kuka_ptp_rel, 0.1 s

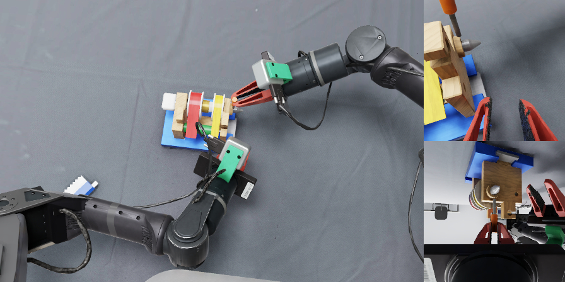R joints 20 164 -119 56 -60 -94, 467 16 125, -31 87 -38, -94 -34 -1, 9. L joints 8 159 -55 104 86 -74, 388 9 61, 77 -31 -56, -38 -92 0, 23. Camera 206 41 921, 22 2 -97, 9 -100 0

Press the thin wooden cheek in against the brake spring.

R: GRIP(0.0)
L: PTP_REL {A1 -0.16, A2 0.16, A3 -0.98, A4 -0.13, A5 -0.83, A6 -0.24}
L: GRIP(22.2)
